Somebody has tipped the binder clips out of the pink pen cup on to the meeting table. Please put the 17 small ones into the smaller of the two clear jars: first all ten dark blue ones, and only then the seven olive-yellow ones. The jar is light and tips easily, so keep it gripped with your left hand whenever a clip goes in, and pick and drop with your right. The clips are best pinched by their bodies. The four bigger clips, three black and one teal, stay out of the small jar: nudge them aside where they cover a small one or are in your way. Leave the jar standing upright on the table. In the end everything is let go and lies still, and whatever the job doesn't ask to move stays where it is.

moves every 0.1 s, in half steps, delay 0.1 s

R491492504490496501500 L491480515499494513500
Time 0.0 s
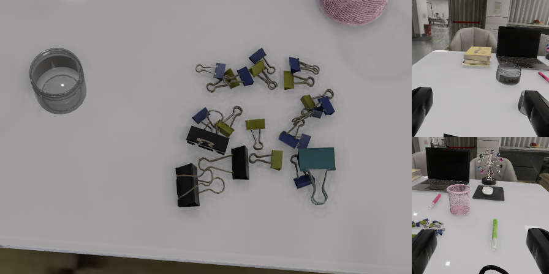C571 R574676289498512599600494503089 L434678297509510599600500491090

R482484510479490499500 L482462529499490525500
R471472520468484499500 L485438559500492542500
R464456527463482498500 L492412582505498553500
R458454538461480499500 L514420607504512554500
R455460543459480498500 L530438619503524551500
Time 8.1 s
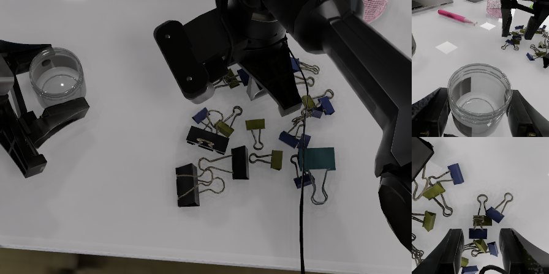C571 R520718337499600500455500589034 L478715336578545544550499413050

R500508500500500500495
R500504500500500500490
R500500500500500500490
R500500500500500500490
R500500500500500500490
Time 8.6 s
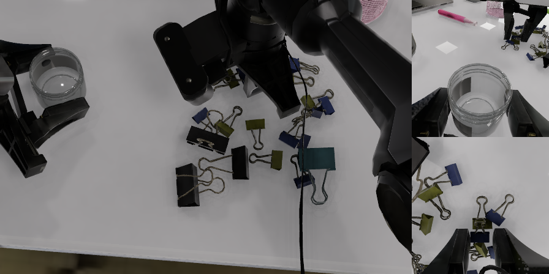C571 R520719337500600500455500589020 L478715336578545544550499413050

R500500500500500500491
R499500502500500500491
R500500500500500500495
R500500500500500500495
R499474502503500502495
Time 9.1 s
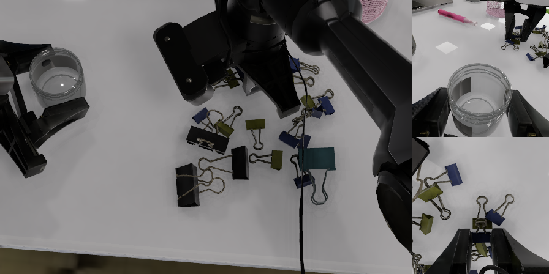C571 R520719337500600500455500589017 L478715336578545544550499413050

R499450502509500505505
R496422502514500508500
R495400504520500510500
R491404504517500511500
R489416503514500508500
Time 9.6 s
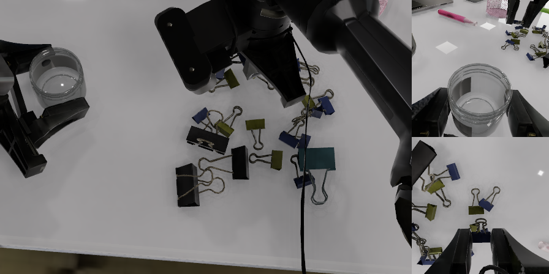C571 R520709339496600507456492589017 L478715336578545544550499413050

R490444501509500505500
R490464501505500503500
R490476501
R493482500
R493484500
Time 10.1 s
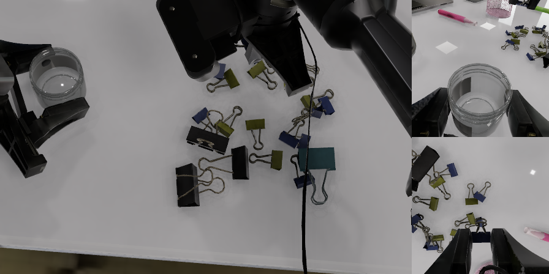C571 R520703339494599510456488589017 L478715336578545544550499413050

R493484500
R494484501
R494488501
R497492501
hold
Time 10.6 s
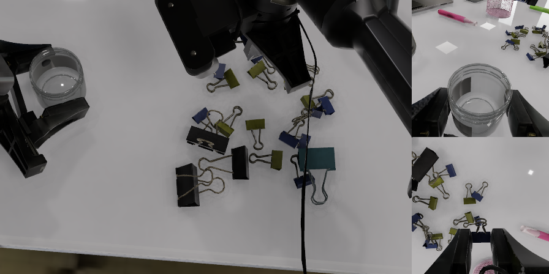C571 R519701340494599511456487589017 L478715336578545544550499413050

hold
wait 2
R464494494502516513500
R427488488500534526500
R396484483497558543500
R376480480495572558500
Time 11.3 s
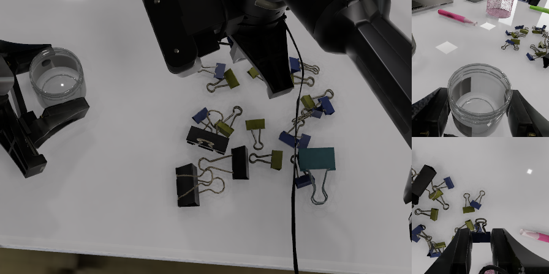C571 R514700338489599512467485593017 L478715336578545544550499413050

R371478481489580564500
R372480482484582568500
R374486483485566554500
R374490483488548542500
R388496487495528527500
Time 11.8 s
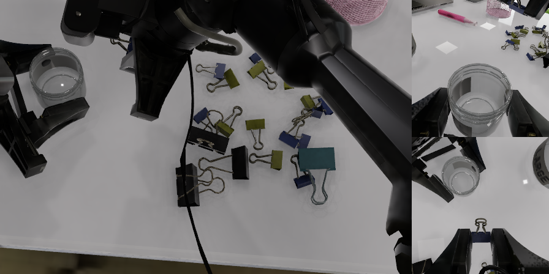C571 R489695335463591518520489597017 L478715336578545544550499413050

R401504493497518520500
R435506502500512514500
R463502510503508511500
R482498515505504508500
R488494519506504506500
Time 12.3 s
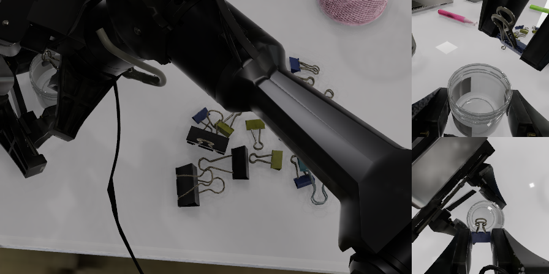C571 R476696331459589517529495595017 L478715336578545544550499413050

R488494519506504506500
R491496515505504508500
R492498514503502507500
R495498509
R498500503
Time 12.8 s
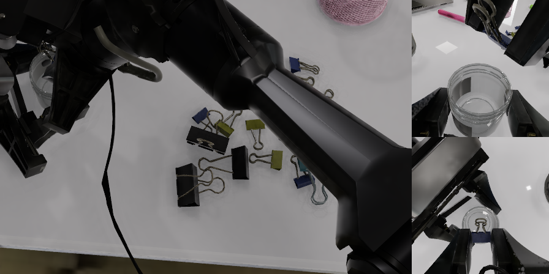C571 R475695333457588520531493595017 L478715336578545544550499413050

hold
hold
hold
hold
hold
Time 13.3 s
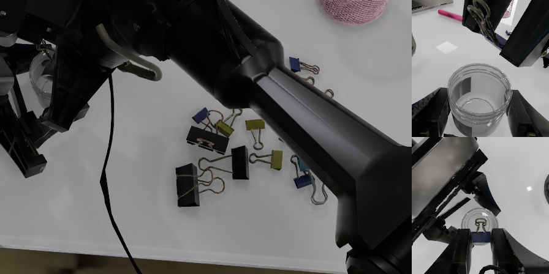C571 R475696333457588520531494595017 L478715336578545544550499413050

R499516502
R499532502
R500532500
R501524498
R502512497
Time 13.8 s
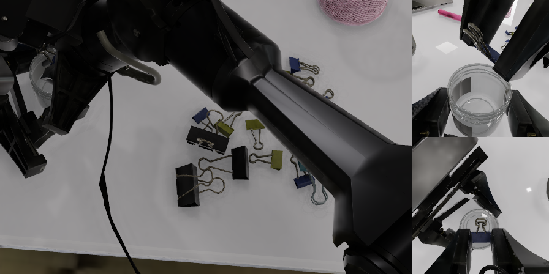C571 R474698333456587520531494595017 L478715336578545544550499413050

R501506498
R502506497501502498514
R502506497501502498514
R502502497500500500509
hold
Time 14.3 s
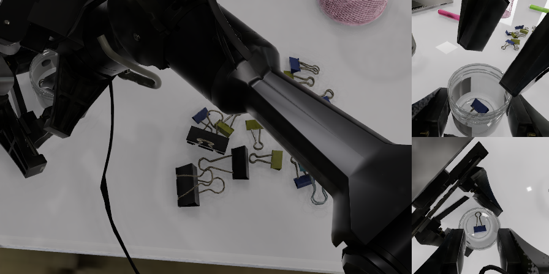C571 R474700333456588520532494595030 L478715336578545544550499413050

hold
hold
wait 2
R500496500
hold
hold
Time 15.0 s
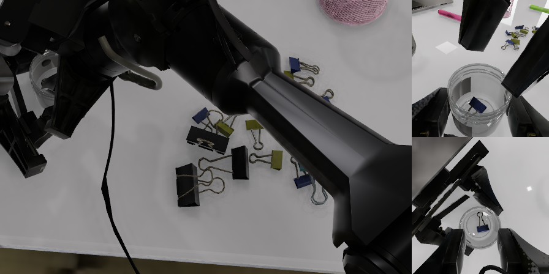C571 R475700333456588520532494595030 L478715336578545544550499413050

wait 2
R536494510495506497500
R572488521491512495500
R621496532481532486500
R652508540470546479500
R668528540461570471500
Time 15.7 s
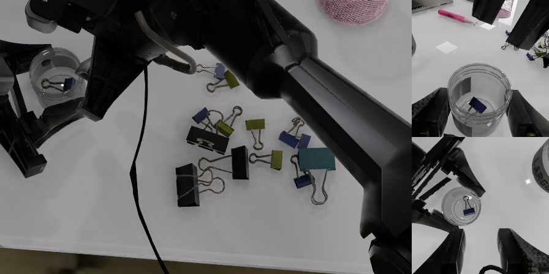C571 R486698337461590520540497592030 L478715336578545544550499413050

R674542537458586462500
R661546536463584461500
R648556530468576464500
R607570517474546470500
R569576507477524476500
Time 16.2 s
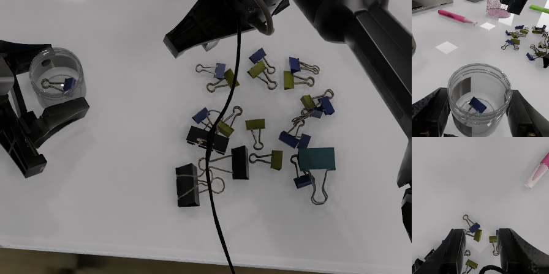C571 R517704347488598513581502559030 L478715336578545544550499413050

R537558497482508484500
R523536493487502487500
R520520491490500489500
R520514491492500490500
R520514491492502490500
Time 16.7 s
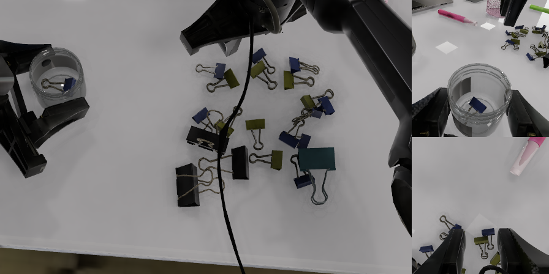C571 R521711349494599509584501554030 L478715336578545544550499413050

R520516491492502490500
R517514492493502493500
R512510496494500494500
R508504498
hold
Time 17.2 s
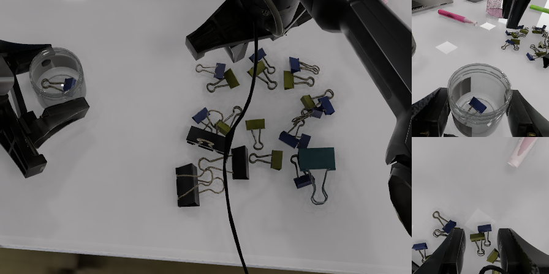C571 R523712348497600506584499554030 L478715336578545544550499413050

hold
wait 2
R503506502500502500500
R509510505500506500500
R509522505498504499500
R506534501495504497500
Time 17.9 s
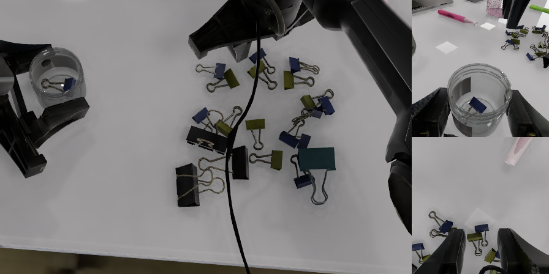C571 R524713348498600505585499553030 L478715336578545544550499413050

R503536499493502496500
R500534500493502496500
R499520502
R497508501
hold
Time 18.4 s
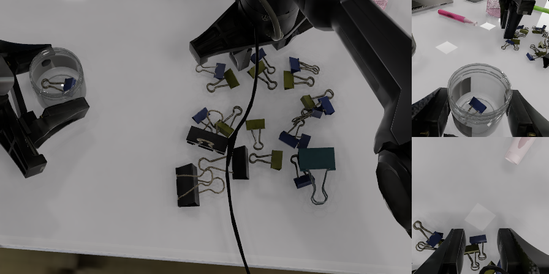C571 R525719348500600501585499552030 L478715336578545544550499413050

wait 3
R498502499500500500495
R498502499500498500495
R498502499500498500490
R498502499500498500490
R498502499500498500490
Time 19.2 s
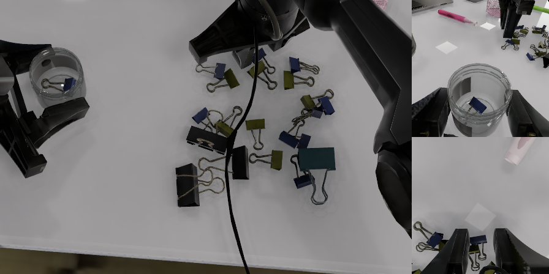C571 R525719348500600501585499552022 L478715336578545544550499413050

R500502500500500500491
R500502500500500500492
R501502498500500500493
R501502498500500500495
R501502498498500499495
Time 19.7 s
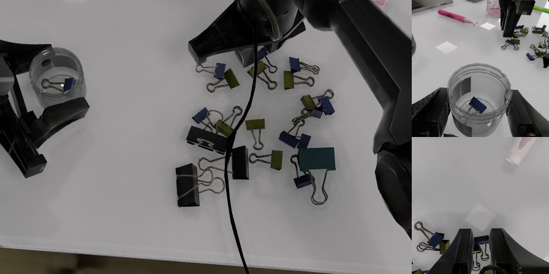C571 R525719348500600501585499552014 L478715336578545544550499413050

R501476498502500501505
R501450498507500504500
R492422497514500508500
R486398496519500512500
R475400491519500512500
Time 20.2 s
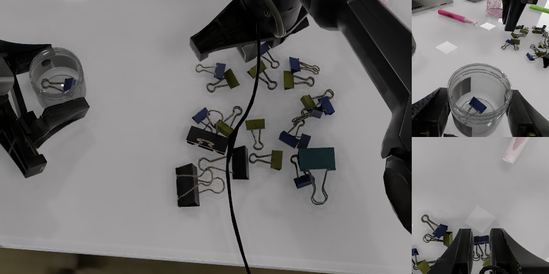C571 R525716348499600503585499552014 L478715336578545544550499413050

R467412489517500511500
R473444490509500508500
R483468494504500505500
R489482498
R493484503
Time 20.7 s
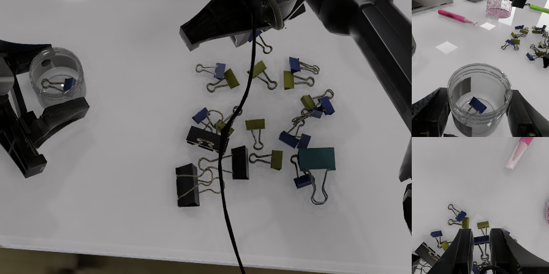C571 R521702346495599511585498553014 L478715336578545544550499413050

R493484503504502505500
R492484505504502505500
R493484503504502505500
R493488503
R495492504
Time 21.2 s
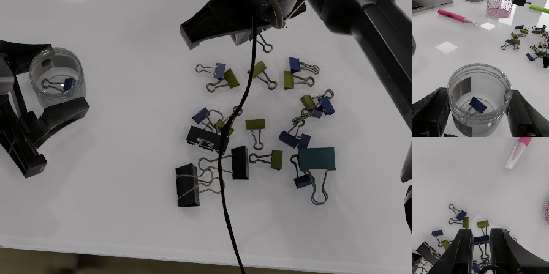C571 R522701346495599511585498553014 L478715336578545544550499413050

R496496502
R496498502
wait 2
R463494496501508510500
R428490491503516518500
R386484483501530536500
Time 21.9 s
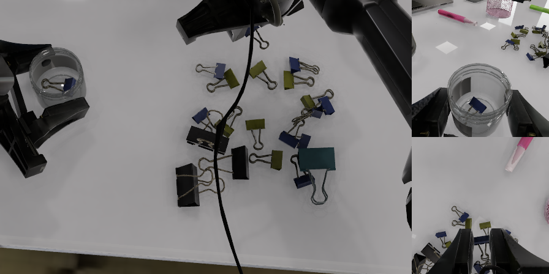C571 R519699347492599513587500550014 L478715336578545544550499413050

R358484478500540549500
R348484479496546559500
R348484479494548562500
R362494480495536546500
R375500482497522531500
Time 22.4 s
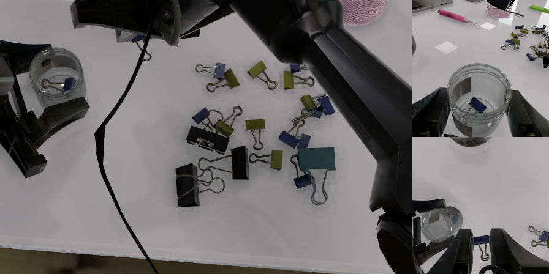C571 R492696343466592518592530525014 L478715336578545544550499413050

R397512488499512516500
R415520492501506510500
R448516501501504506500
R474508508
R491500511505502503500
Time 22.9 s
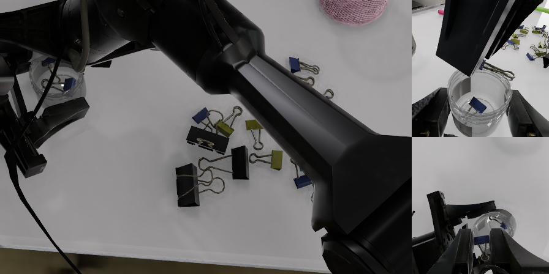C571 R474699338458589518591539517014 L478715336578545544550499413050

R497498512505502503500
R497498512505502503514
R498500511503500502514
R500500507502500501509
R501502506
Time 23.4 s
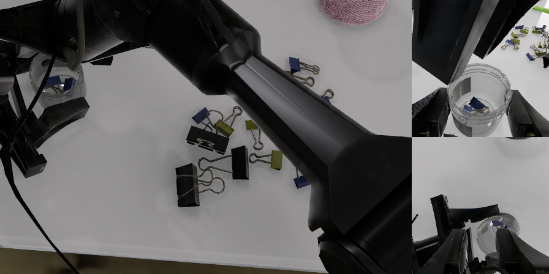C571 R473698339458588520590540516027 L478715336578545544550499413050

R501500506
R501498503
hold
hold
hold
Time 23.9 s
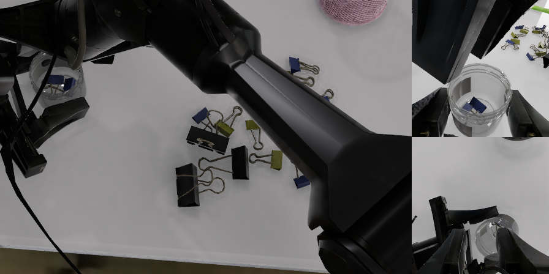C571 R474699339458588520590540517027 L478715336578545544550499413050

hold
R530494497498504496500
R561488493494506494500
R606490488490510489500
R635492483488514485500
R650506478480520478500
R653522473473526472500
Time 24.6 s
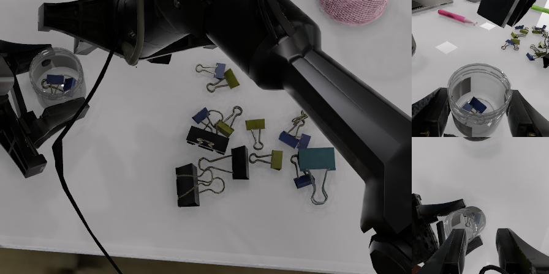C571 R490697339464591519593535509027 L478715336578545544550499413050

R655534469469530467500
R658540466467534463500
R659542464468534461500
R661544461469534459500
R644548462474528465500
